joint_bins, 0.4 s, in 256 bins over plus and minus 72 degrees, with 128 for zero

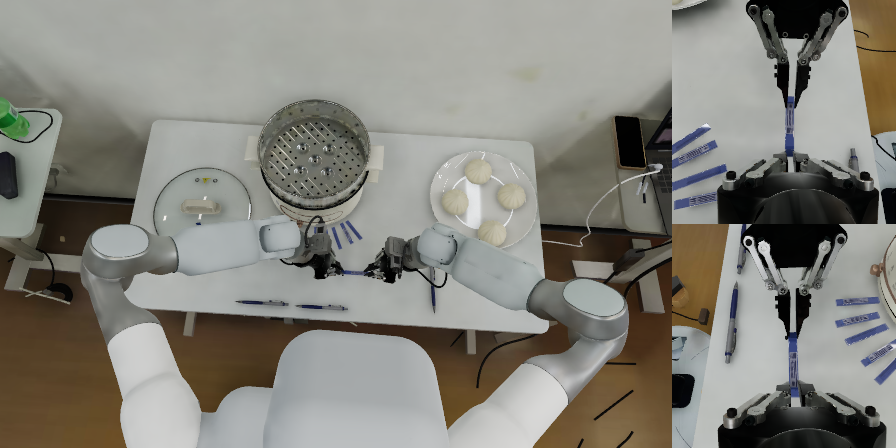R joints 14 44 -82 89 42 -16 -35, 427 -83 59, -1 50 -86, 100 1 0, 10. L joints -16 -57 85 -89 -53 23 24, 425 -14 54, 2 -50 -87, -100 -4 0, 9. Camera 59 -9 1381, 35 1 -93, 7 -100 1

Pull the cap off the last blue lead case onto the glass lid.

128 126 127 128 127 130 127 0 126 131 130 127 128 126 129 0
